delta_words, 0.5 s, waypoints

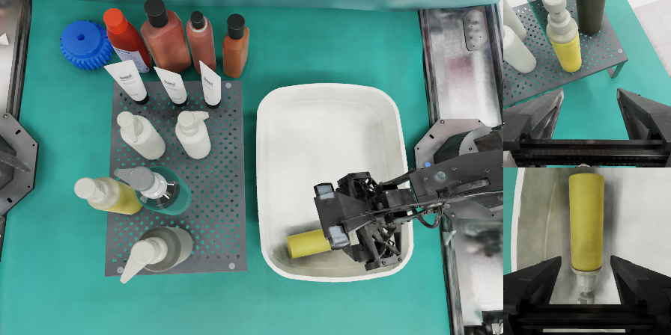R 194 616 0, -23 94 -25, -20 21 96, 54. L -271 414 47, 69 68 -26, -34 -1 -94, 57. Camera 691, 5 98 18, 100 -5 0

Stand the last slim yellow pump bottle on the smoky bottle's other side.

R left 10 down 47 near 12 tipright 1 open 1 L right 0 open 1
